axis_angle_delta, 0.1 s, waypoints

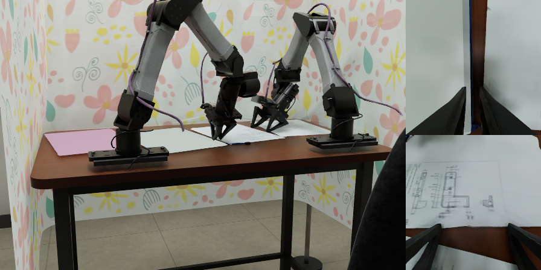R 327 -199 13, -14 69 -71, 98 19 0, 90. L 187 11 21, 38 10 -92, 24 -97 -1, 18. Camera -1090 428 299, 94 -27 -20, -28 -96 0

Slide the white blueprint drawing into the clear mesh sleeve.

right position: -0.2 -0.3 -0.4; rotation: -0.91 0.41 0.03 1.3
left position: -0.3 0.5 -0.6; rotation: -0.04 0.93 0.36 1.5
